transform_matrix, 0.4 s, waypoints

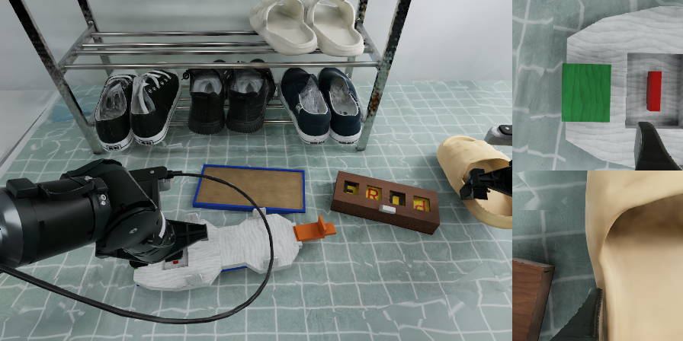R 378 -407 64, 39 -3 -92, -9 -100 0, 83. L 249 175 90, 31 5 -95, 18 -98 1, 22. Camera 2 35 527, 69 0 -72, -1 -100 0
right matrix: 0.916 -0.090 0.392 0.378 -0.083 -0.996 -0.033 -0.407 0.393 -0.002 -0.919 0.064; gripper: 0.083
left matrix: 0.935 0.175 0.308 0.249 0.168 -0.985 0.048 0.175 0.312 0.007 -0.950 0.090; gripper: 0.022

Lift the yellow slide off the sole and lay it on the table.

right matrix: 0.865 -0.277 0.420 0.416 -0.247 -0.961 -0.125 -0.429 0.438 0.005 -0.899 0.048; gripper: 0.060
left gripper: 0.021
